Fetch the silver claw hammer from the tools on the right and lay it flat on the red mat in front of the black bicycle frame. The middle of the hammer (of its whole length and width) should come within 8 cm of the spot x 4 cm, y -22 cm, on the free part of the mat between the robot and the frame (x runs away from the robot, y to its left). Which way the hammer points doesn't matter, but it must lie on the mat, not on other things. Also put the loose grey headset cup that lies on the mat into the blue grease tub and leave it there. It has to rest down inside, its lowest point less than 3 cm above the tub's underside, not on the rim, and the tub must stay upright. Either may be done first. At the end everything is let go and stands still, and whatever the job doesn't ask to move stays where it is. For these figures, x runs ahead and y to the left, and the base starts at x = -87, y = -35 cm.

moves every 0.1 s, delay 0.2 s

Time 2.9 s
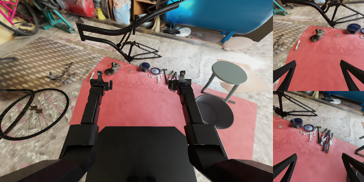C560 R578635352512552585599484495099e578606234 L437635352490551586599516501099e434606233

R500527500e507561500 L502529499e494561499
R500531499e507565500 L502534499e494565499
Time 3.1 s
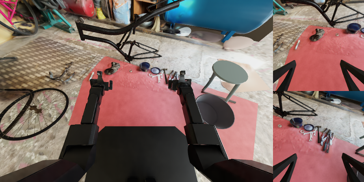C560 R578635352512552585599484495099e578606234 L437635352490551586599516501099e434606233

R500528499e507562500 L502530499e494562499
R500525499e507559500 L502528499e494559499
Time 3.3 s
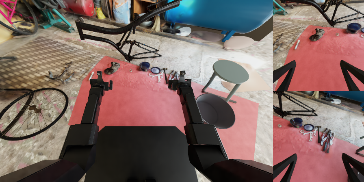C560 R578634352512551585599484495099e578606234 L437635352490551586599516501099e434606233

R499528500e507562500 L502531499e494563499
R499526500e507559500 L502529499e494560499
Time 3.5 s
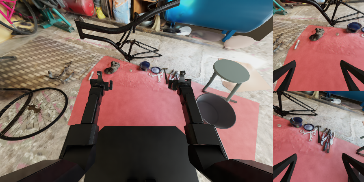C560 R578635352512552585599484495099e578606234 L437635352490551586599516501099e434606233

R499531499e507563500 L502533499e494564499
R499526500e507560500 L502529499e494561499
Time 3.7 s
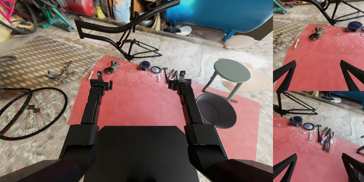C560 R578635352512552585599484495099e578606234 L437635352490551585599516501099e434606233

R499530500e507564500 L502533499e494565499
R499527500e507561500 L502530499e494562499
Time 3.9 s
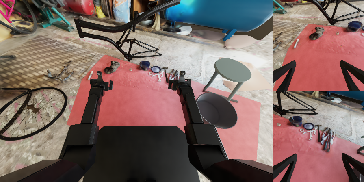C560 R578635352512552585599484495099e578606234 L437635352490551586599516501099e434606233

R499524499e507559500 L502527499e494559499
R499528500e507562500 L502531499e494563499
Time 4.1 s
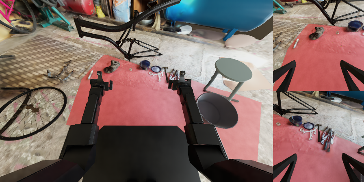C560 R578635352512552585599484495099e578606234 L437635352490551586599516501099e434606233

R499526500e507559500 L502529499e494560499
R499531500e507563500 L502534499e494564499
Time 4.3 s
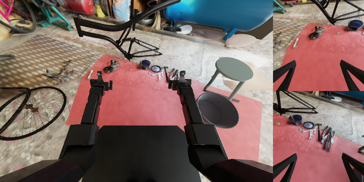C560 R578635352512552585599484495099e578606234 L437635352490551585599516501099e434606233

R499527500e507560500 L502529499e494561499
R499531499e507564500 L502533499e494565499
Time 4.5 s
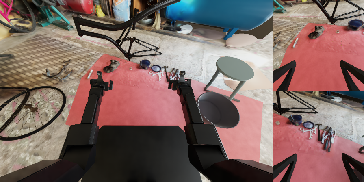C560 R578635352512552585599484495099e578606234 L437635352490551585599516501099e434606233

R499527499e507562500 L502530499e494562499
R499524499e507558500 L502527499e494559499
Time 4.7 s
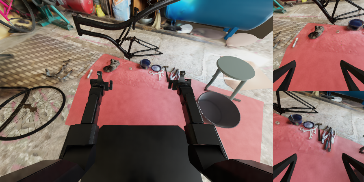C560 R578634352512551585599484495099e578606234 L437635352490551586599516501099e434606233

R499521500e507556500 L502525499e494557499
R499521500e507554501 L502524499e494555499
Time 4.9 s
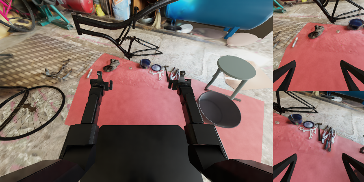C560 R578635352512552585599484495099e578606234 L437635352490551586599516501099e434606233

R499519501e507552501 L502523499e494553499
R500519501e507550501 L502521500e494551499
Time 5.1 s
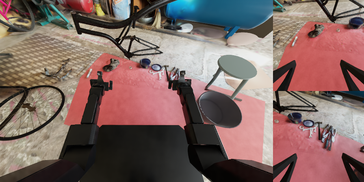C560 R578635352512552584599484495099e578606234 L437635351490552585599516501099e434606233

R500519501e507548500 L502520500e494549500
R500519500e506547500 L502521500e494547500
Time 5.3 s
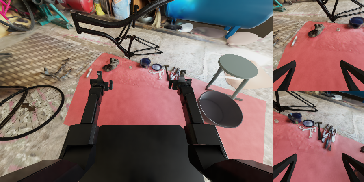C560 R578634352512552584599484495099e578606234 L437635351490552585599516501099e434606233

R500519500e506545500 L501521500e494545500
R500519500e506543500 L501521500e495543500
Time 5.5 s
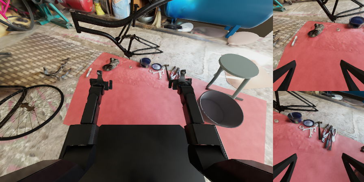C560 R577633352512553584599484495099e578606234 L437633352490552585599516502099e434606233

R500520500e506541501 L501520500e495541500
R499520500e505539501 L502520500e496539500
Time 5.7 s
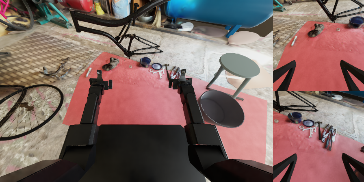C560 R577632352512552584599484495099e578606234 L437633352490552585599516502099e434606233

R498520500e504537501 L502521500e496537500
R498520500e504535501 L501521500e496535500
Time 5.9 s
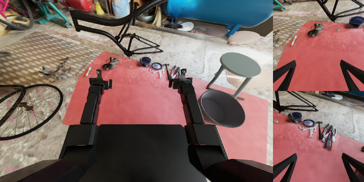C560 R577630352512552584599485495099e578606234 L438631352490552585599516502099e434606233

R498520500e504533501 L500521500e496533500
R499520500e504531501 L499520500e496531500
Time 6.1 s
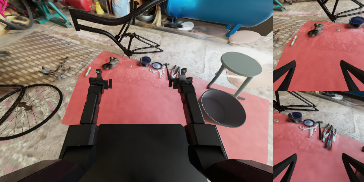C560 R577630352512552584599485495099e578606234 L438630352490552585599516502099e434606233

R500520500e504529500 L499520500e496529500
R501518500e504526500 L499520500e496526500
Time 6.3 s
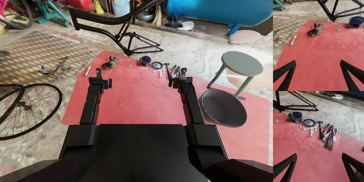C560 R576629352512552584599485495099e578606234 L438629352490552585599515502099e434606233

R501517500e503523500 L499519500e496523500
R501516501e503520500 L499518500e496520499
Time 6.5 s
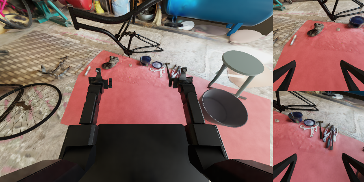C560 R576628352512552584599486495099e578606234 L438629352490552585599515502099e434606233

R502516500e503518500 L499516499e497517499
R502513500e503515500 L499514499e497515499
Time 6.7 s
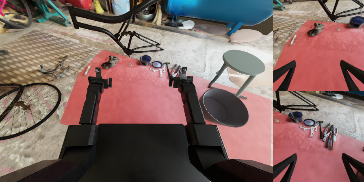C560 R576627352512552584599486495099e579606234 L438628352490552585599515503099e434606233

R502510500e503512500 L499511500e497512500
R502507500e503509500 L499509500
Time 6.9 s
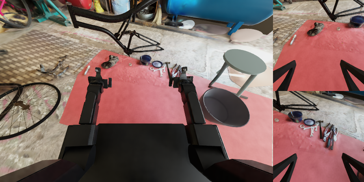C560 R576627352512552584599486495099e579606234 L438628352490552585599515503099e434606233

R502504500 L499506500
R502502500 L500505499
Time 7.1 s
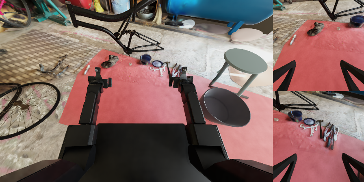C560 R576627352512552584599486495099e579605234 L438627352490551585599515503099e434605233

L500503499
L500503499
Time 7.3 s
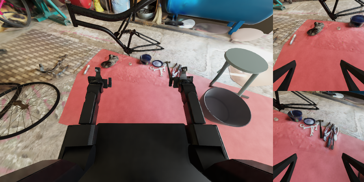C560 R576627352512552584599486495099e579606234 L437627352490551585599515503099e434605233

L500503500
L500503500
L500502499
hold
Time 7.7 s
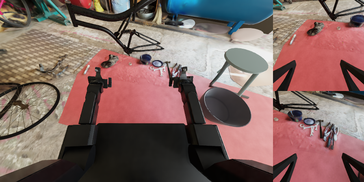C560 R576627352512552584599485495099e579605234 L438627352490551585599515502099e434605233

hold
hold
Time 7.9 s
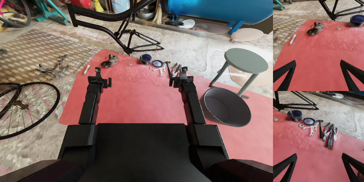C560 R577627352512552584599485495099e579605234 L437627352490551585599515502099e434605233

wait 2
R497501501e501500502
R489502505500498503500e504499506
R476504510499495506500e508497513
